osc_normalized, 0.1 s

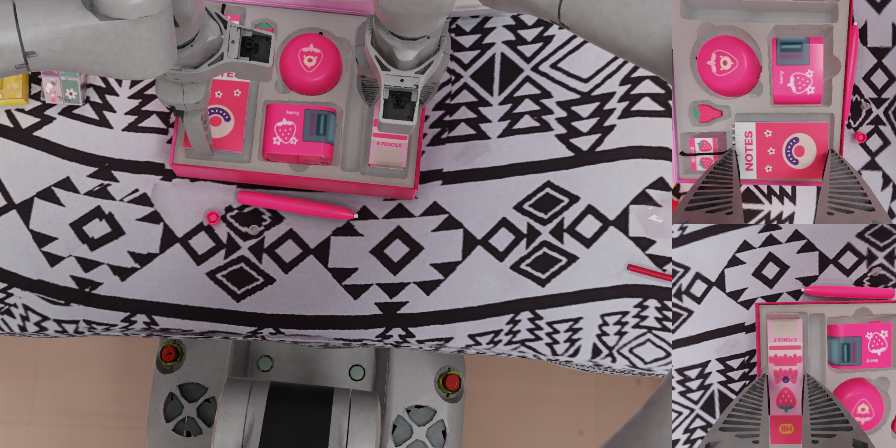R 484 -84 86, 0 -1 -100, 0 100 -1, 45. L 460 145 72, 0 0 -100, -100 -1 0, 115. Base. Camera 130 -47 1084, 18 2 -98, 10 -100 0

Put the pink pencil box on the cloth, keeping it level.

[0.002, 0.003, 0.001, 0.000, 0.000, 0.000, 0.27, 0.000, -0.004, 0.002, 0.000, 0.000, 0.000, -0.25, 0.000, 0.000, 0.000]
